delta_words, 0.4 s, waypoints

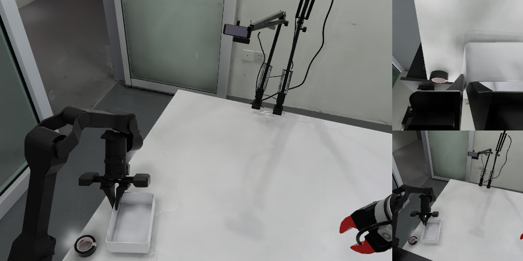R -205 753 545, 0 80 -61, 100 -1 -2, 1. Camera 809, 2 65 76, 100 -3 0

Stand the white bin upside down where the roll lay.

R right 44 up 58 away 13 tipaway 22 cw 11 tipright 14 close 1
